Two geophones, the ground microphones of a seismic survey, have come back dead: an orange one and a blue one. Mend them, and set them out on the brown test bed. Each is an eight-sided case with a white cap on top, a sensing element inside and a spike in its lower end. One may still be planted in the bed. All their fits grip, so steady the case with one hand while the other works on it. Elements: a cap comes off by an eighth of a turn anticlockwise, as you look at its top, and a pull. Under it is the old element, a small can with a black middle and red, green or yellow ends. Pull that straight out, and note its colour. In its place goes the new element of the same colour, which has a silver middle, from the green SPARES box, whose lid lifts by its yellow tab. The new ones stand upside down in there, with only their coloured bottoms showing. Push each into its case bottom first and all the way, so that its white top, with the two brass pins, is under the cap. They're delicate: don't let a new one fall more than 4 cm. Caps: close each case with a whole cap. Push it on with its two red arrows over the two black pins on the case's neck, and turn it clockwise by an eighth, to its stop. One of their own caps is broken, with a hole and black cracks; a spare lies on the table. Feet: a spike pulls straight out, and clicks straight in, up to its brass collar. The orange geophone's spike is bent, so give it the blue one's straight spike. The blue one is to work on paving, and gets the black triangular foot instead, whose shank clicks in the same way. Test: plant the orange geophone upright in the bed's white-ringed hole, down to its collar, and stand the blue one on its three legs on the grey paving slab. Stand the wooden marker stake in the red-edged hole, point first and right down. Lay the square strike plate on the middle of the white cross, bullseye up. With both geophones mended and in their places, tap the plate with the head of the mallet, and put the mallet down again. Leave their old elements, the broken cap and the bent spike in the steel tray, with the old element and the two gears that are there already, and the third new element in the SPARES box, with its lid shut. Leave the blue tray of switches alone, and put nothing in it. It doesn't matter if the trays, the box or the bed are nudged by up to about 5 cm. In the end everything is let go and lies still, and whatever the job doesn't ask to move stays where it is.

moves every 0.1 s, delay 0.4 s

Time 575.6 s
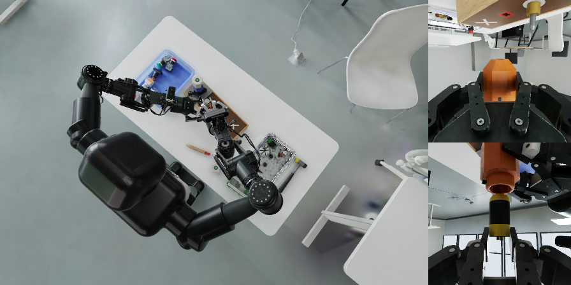C579 R493755345474551582404500470026e538690245 L496782341597525491491500400049e383731356

R526499483500504500490
R533499480500505500490
R520499489
R520502489500503500490
R525505484500503500490
R533507480500505500490
R520504487500503500490
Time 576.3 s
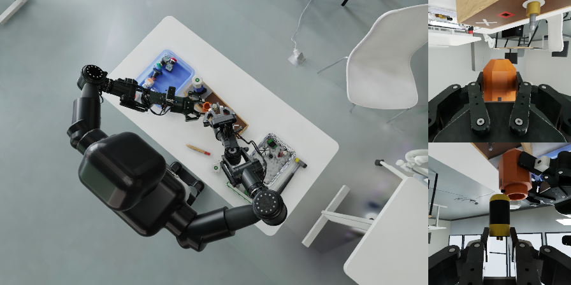C579 R503755338479551584403500475026e541690237 L496782342597525491491500400049e383731356

R519508488500503500490
R523512485500503500490
R530516481499505500490
R519509488500504500490e504508485
R519511489500503500490e504510485
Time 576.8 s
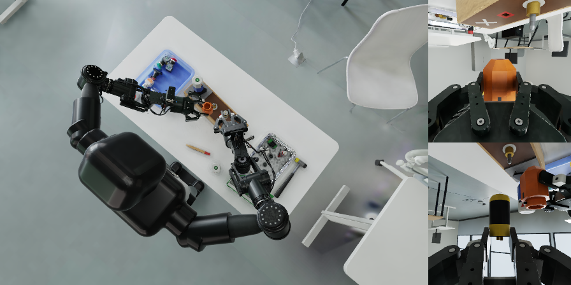C579 R513758332483550585402500480026e543691228 L496782342597525491491500400049e383731356

R523514485500503500490
R530518482500505500490
R519512489500503501490
R518513489499503501490
R523516486500504500490
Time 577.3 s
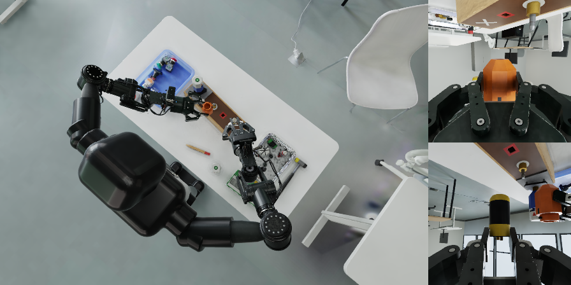C579 R525764324488551585401501485026e545694221 L496782342597525491491500400049e383731356

R529520481500505500490
R517513488
R517513489499503500490
R521517486500503500490
R528522482499504499490
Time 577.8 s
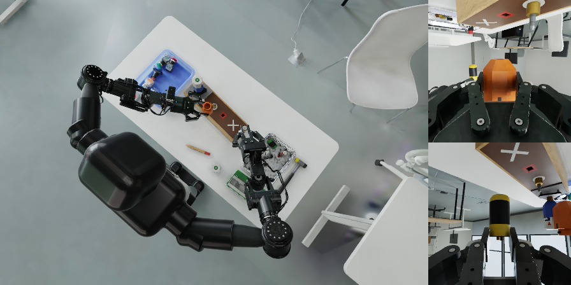C579 R536771317493550586400500491025e545698215 L496782342597525491491500400049e383731356

R517514488
R517513489500502500490
R522517486500503500490
R528523481499505500490
R516514489
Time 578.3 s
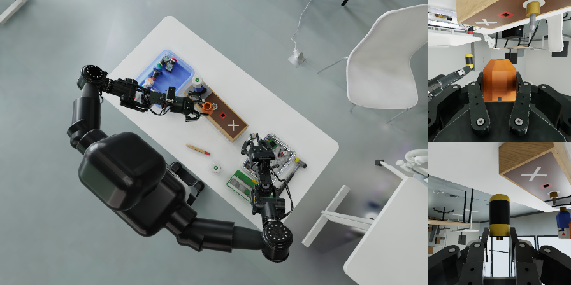C579 R546779311497551586400500497025e546701213 L496782342597525491491500400049e383731356

R516514488499502500490
R520517486500503500490
R526522483500504500490e500517494
R514515489e500513494
R516515488499503500490
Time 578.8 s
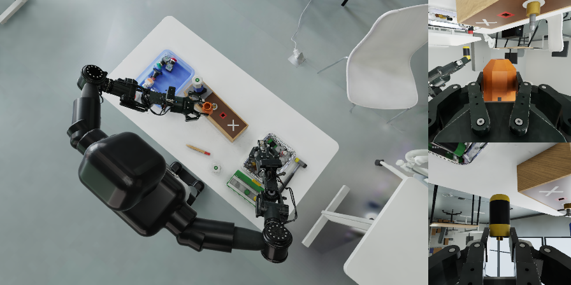C579 R555786305501550586400500501025e546705211 L496782342597525491491500400049e383731356

R522517486500503500490
R526521483500504500490
R514514490
R514515490499502500490
R520517488500502500490
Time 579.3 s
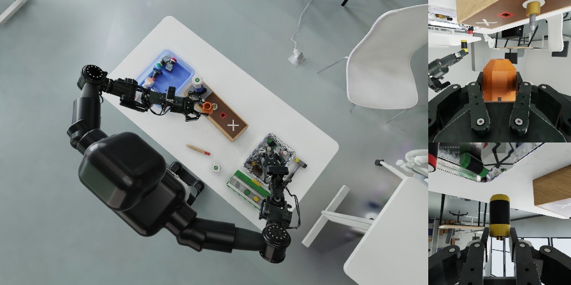C579 R567794298506550586400500507025e546711210 L496782342596525491491500400049e383731356

R523520485499503500490e497523496
R514514490e497518494
R507516493500502500490
R503519497
R501518499
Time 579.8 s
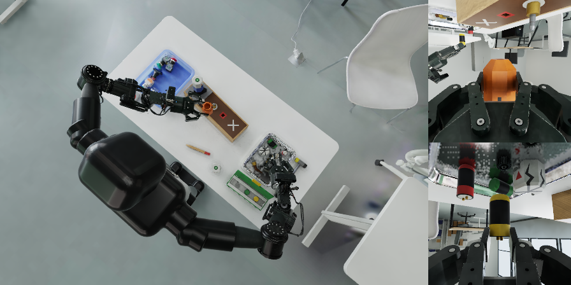C579 R578802291510551585401501512025e546719211 L496782342596525491491500400049e383731356

R502514499
R501511499
R500509500
R500508500500501501490e496511497
R501507500e496512496
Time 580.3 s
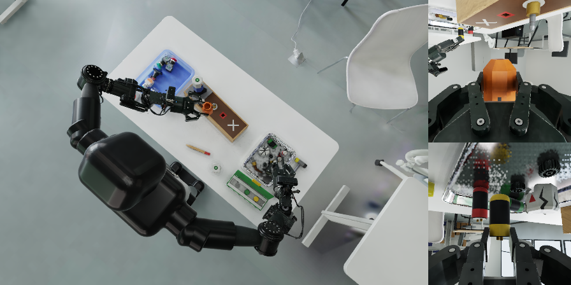C579 R580809289512551585401501513025e544727211 L496782342596525491491500400049e383731356

R502508498
R500508499
R499505501
R499501501
hold
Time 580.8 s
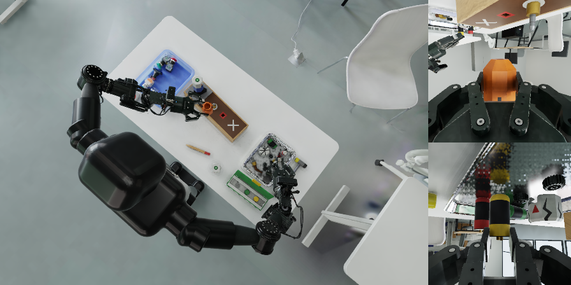C579 R581814288512551585401500514025e543731211 L496782342596525491491500400049e383731356

hold
R500500501501500500518
R500500501501500500518
R499501500500500500515
R499500500
hold
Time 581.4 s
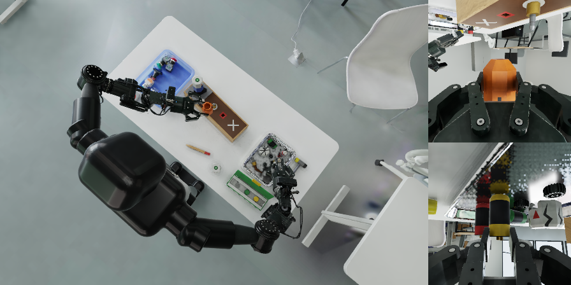C579 R581814288512551585401500514027e542733211 L496782342596525491491500400049e383731356

hold
hold
R499490497498501500500
R498479495497501501500
R498472495498501501500
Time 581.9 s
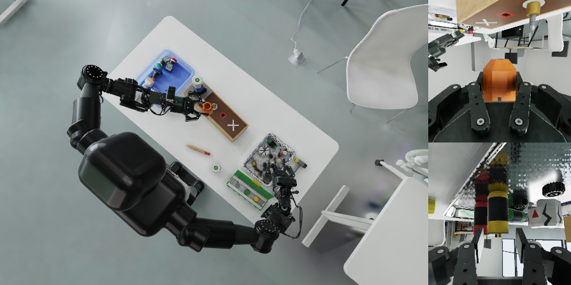C579 R580814289512551585401500514042e543731210 L496782342596525491491500400049e383731356

R499472495497502501500
R491474485491504504500
R486473476487507505500
R485472473486508506500
R485472474486507506500
R485473474485507506500
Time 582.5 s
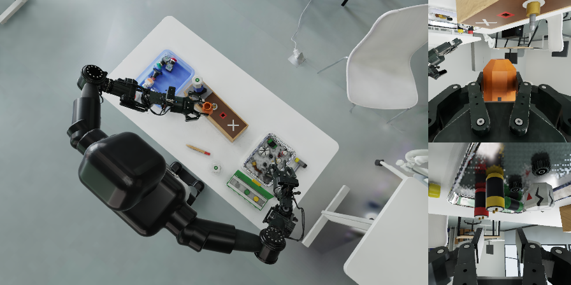C579 R578804284513559579402498518042e544718203 L496782342596525491491500400049e383731356

R484473475485508506500
R484473476486508505500
R484474476486507505500
R484479475486507506500
R484482476486507506500
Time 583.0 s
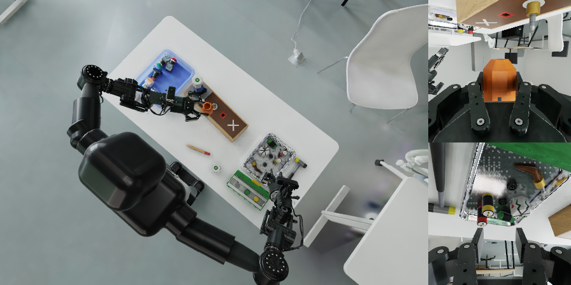C579 R569793269514582556406493534042e539701191 L496782342596525491491500400049e383731356

R483490475486507506500
R483495476485507505500
R484509477486506505500
R486518482488504505500
R487519483490504505500
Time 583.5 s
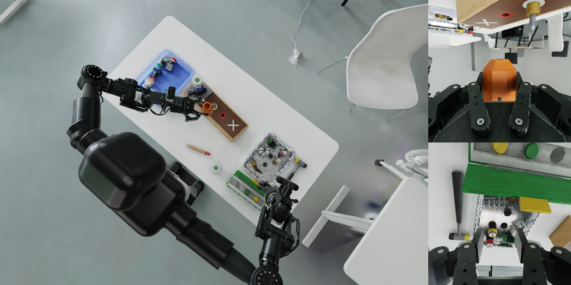C579 R560785254509595529413494549042e535696186 L496782342596525491491500400049e383731356

R491518488493503503500
R493517491495502502500
R494516492495501502500
R495513494496501502500
R495510496497501502500
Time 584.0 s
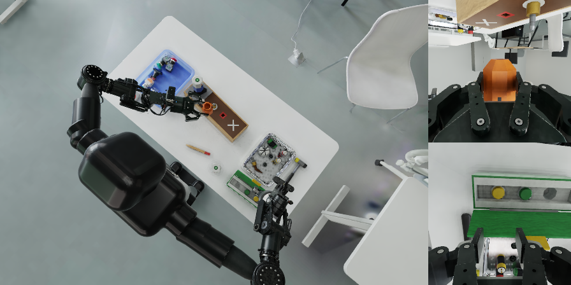C579 R554791245504599509419498558042e537696189 L496782342596525491491500400049e383731356

R496508496497501502500
R497507496
R497507497498501501500
R497507497
R497507497498500501500
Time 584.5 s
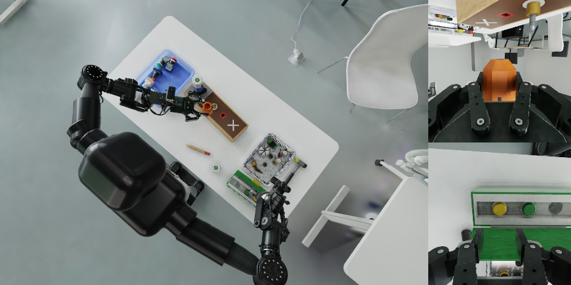C579 R552797241501600503420499560042e539698192 L496782342596525491491500400049e383731356

R497505498e502497507
R498502500e502496506
R501498503
R500499502
hold
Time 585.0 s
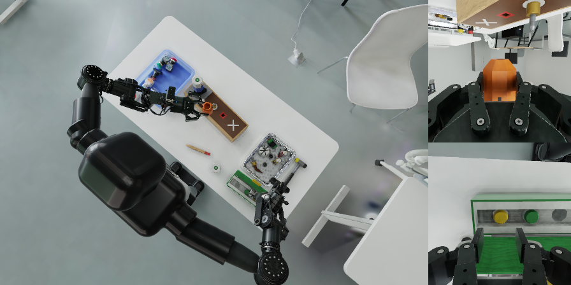C579 R551801239499600499421500561042e540698193 L496782342596525491491500400049e383731356

hold
R499513500
R499523500
R498525498
R498515499
R498512499
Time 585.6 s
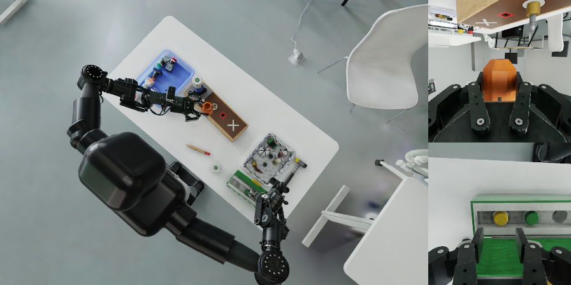C579 R551802240500600500421500561042e540698195 L496782342596525491491500400049e383731356

R500513500
R499513499
R499510499
R499509499
R500508499
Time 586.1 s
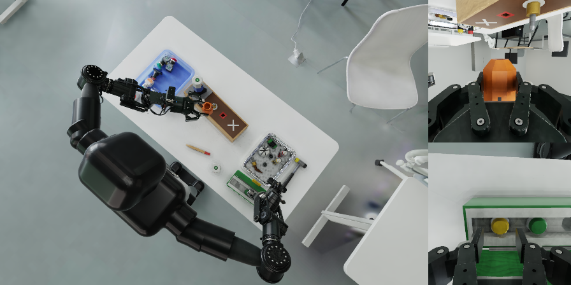C579 R551810240500600500421500561042e543701199 L496782342596525491491500400049e383731356

R499508499
R499508499
R499506500
R500503500
hold
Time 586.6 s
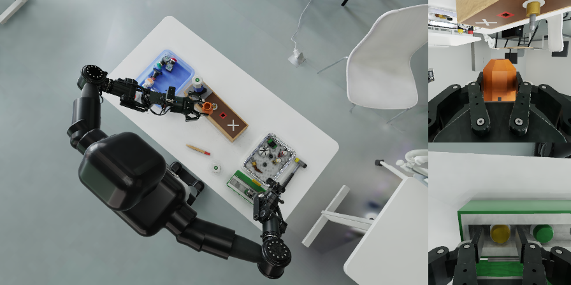C579 R551815240500600500421500561042e544703201 L496782342596525491491500400049e383731356

hold
hold
R500501499500499500460
R500501500500499500460
R500500500499500500471
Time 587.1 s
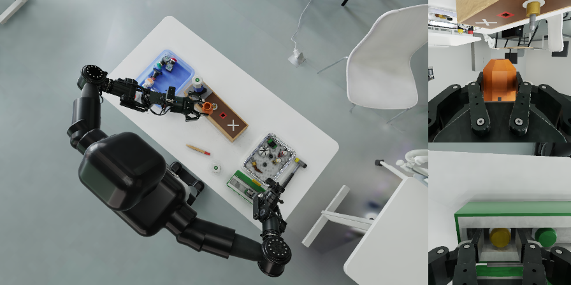C579 R551816240499600500421500561042e544704202 L496782342596525491491500400049e383731356

R500500500499500500475
R500500500500500500475
R500500500500500500475
R500490500
R500480500
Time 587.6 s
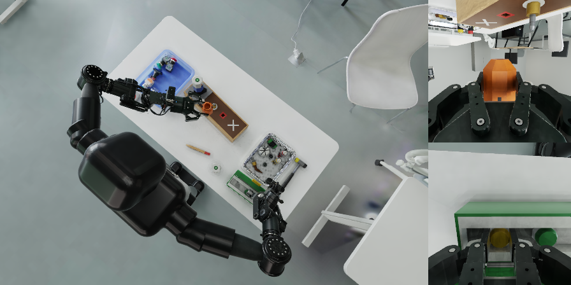C579 R551816240499600499420500560025e544704201 L496782342596525491491500400049e383731356

R501469501
R501463501
R501460503
R502459504502500499490
R495455514505495498490
R488452523508492498490
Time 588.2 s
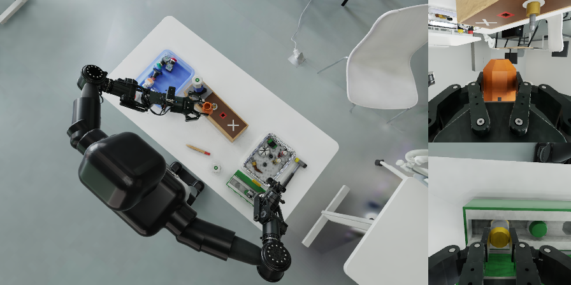C579 R550806239499600498420500560025e542700197 L496782342596525491491500400049e383731356

R481457532511488498490
R480465536513486497490
R478477534512487497490
R479486531510488498490
R482491524508490499490
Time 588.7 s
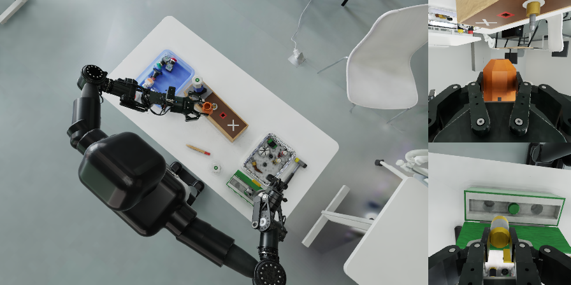C579 R545784247500600507414496551025e537694190 L496782342596525491491500400049e383731356

R482494525508490499490
R480495529509489498490e504494511
R481497524508490499490e503493511
R482496525508489498490
R480498528509488498490
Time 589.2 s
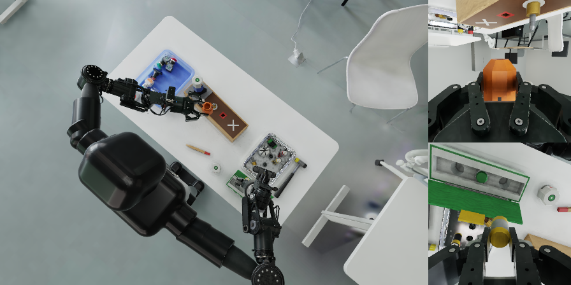C579 R535777262500597525406492532025e537693190 L496782342596525491491500400049e383731356

R481499523507490499490
R481501523507490500490
R479503528509488499490
R480503522507490499490
R480506521507490500490
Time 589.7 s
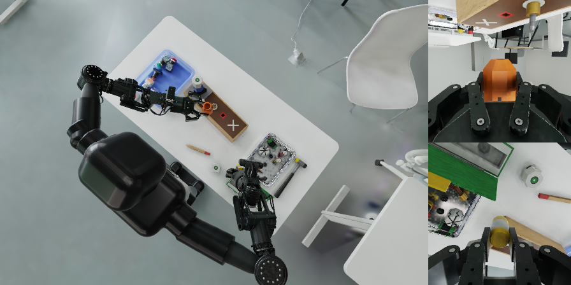C579 R526776275497592539401491513025e539692196 L496782342596525491491500400049e383731356

R479508527509489499490
R481509522507491499490
R481515520506491500490
R482520522507491499490
R481523521506490499490
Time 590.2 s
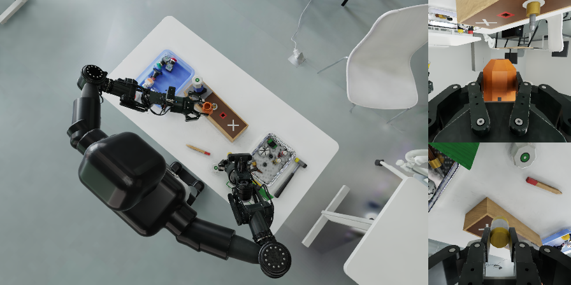C579 R517778289490585552401493492025e543694205 L496782342596525491491500400049e383731356

R484528517505492500490
R487532513504494500490e504529521
R487535511503495500490e502531519
R492521507502497501490
R493522506501497501490
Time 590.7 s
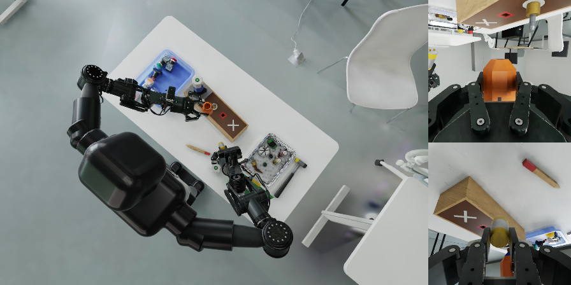C579 R509787300483578560403498476025e546702217 L496782342596525491491500400049e383731356

R494529509502497499490
R491536509502496500490
R493523505502498500490
R496523502
R498528503501499500490
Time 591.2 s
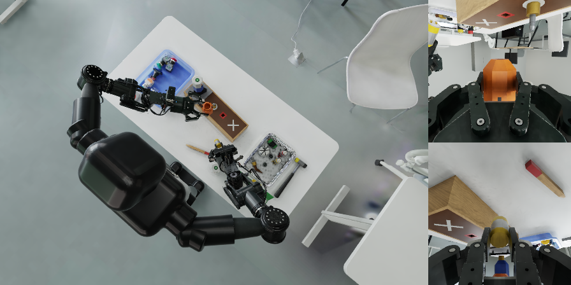C579 R505802305479575563405500469025e546713225 L496782342596525491491500400049e383731356

R498531501
R498525501
R499517496
R502512491
R504509490
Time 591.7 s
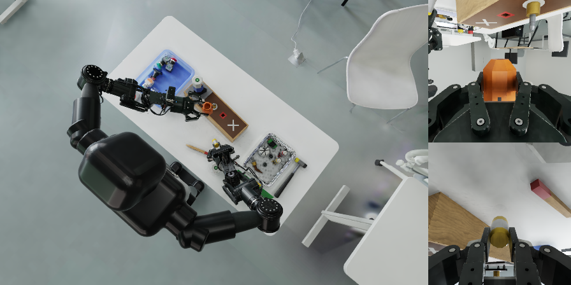C579 R503815307478574564406501467025e545723230 L496782342596525491491500400049e383731356

R504509490
R503509491
R503509493
R503509494
R503508494
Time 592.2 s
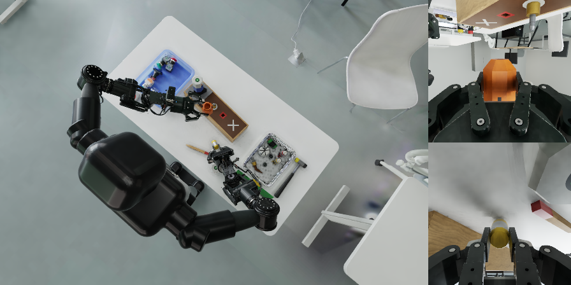C579 R503821305477573565406500466025e544727230 L496782342596525491491500400049e383731356

R503508494
R503508494
R502505496
R501502498
R501502499
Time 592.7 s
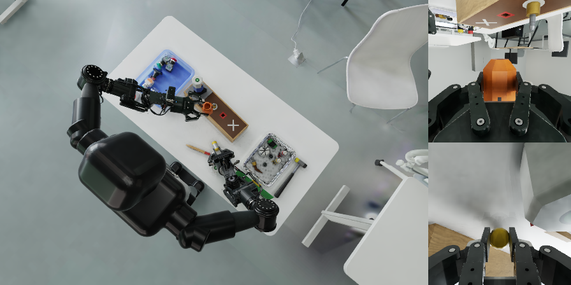C579 R504824302477573564406500466025e544729229 L496782342596525491491500400049e383731356

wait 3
R501501499500500500517
R501501499500500500517
R500500500500500500514
R500498501
R500498501
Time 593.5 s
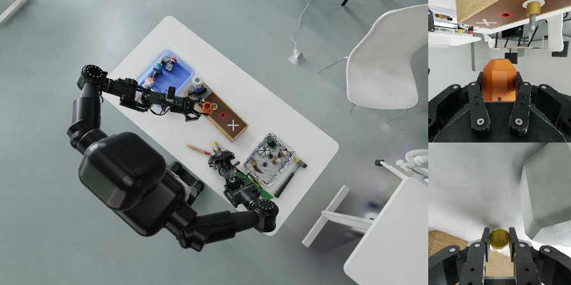C579 R505825301477574564406500466026e543729229 L496782342596525491491500400049e383731356

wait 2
R498499506492500497500
R496499511485500494500
R492495518484498493500
R491496517483498494500
R493497517485499494500
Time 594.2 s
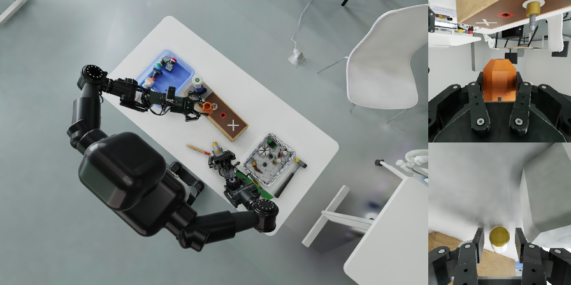C579 R505826301480580557405500467041e542728234 L496782342596525491491500400049e383731356

R495499516488499494500
R495500512490499495500
R497500508495499497500
R497500507496499498500
R498502506492500497500
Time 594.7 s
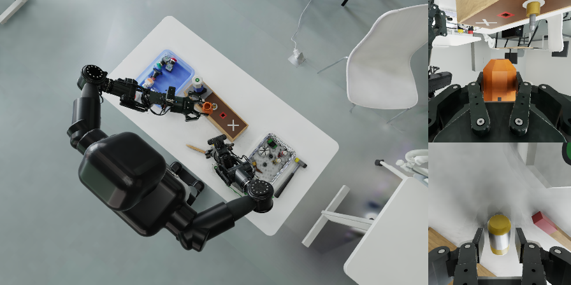C579 R502826307489594531406500467041e538724249 L496782342596525491491500400049e383731356

R496501509491499497500
R495501509492499497500
R497501506496500498500
R497500504
hold
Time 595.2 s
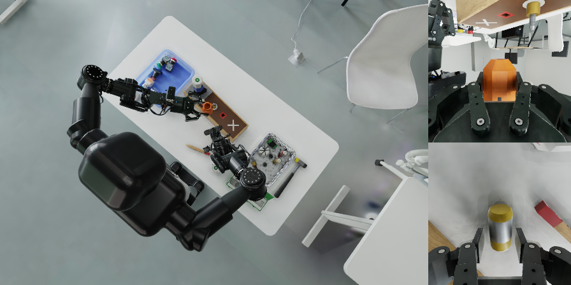C579 R502826310493598520406500466041e533724257 L496782342596525491491500400049e383731356

hold
hold
R500500500500500500460
R500500500500500500460
R500500500500500500473
R500500500500500500475
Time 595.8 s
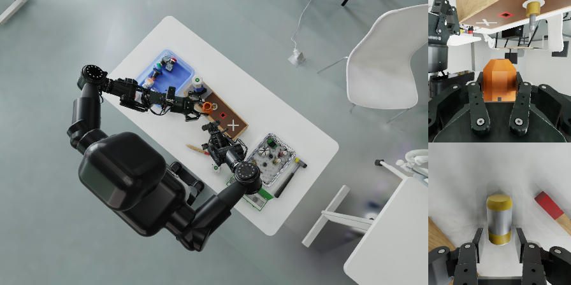C579 R501827311494599516406500466041e530724261 L496782342596525491491500400049e383731356

R500500500500500500475
R500500500500500500475
R500484500
R500468501
R500458507506499505490
R500456510510499510490
R501458510512500512490
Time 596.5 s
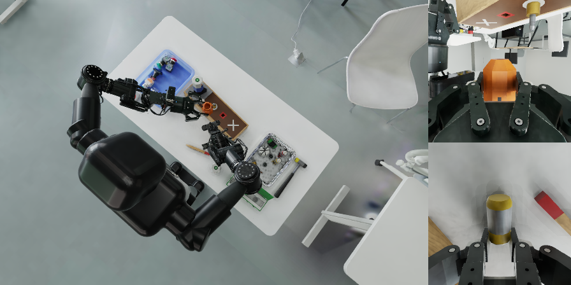C579 R500823311494599516406500466025e532721259 L496782342596525491491500400049e383731356

R501459511514501513490
R500461511514501514490
R501461511514500514490
R500462511514500514490
R500463510514501513490
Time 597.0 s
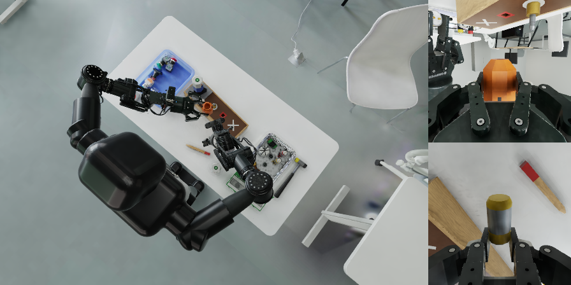C579 R498803316477592532407490464025e539712250 L496782342596525491491500400049e383731356

R499465510515501512490
R499466511515501512490
R499469510515501512490
R499470511516501511490
R498472511516502510490
